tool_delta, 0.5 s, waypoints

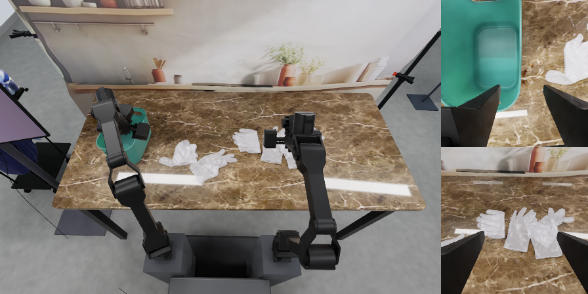R 247 695 523, 2 65 76, 100 -2 -1, 86. L -356 772 578, -2 94 34, 99 7 -15, 51. Camera 984, 1 83 56, 100 -1 0

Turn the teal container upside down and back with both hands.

R500500500 L500499512500499500501
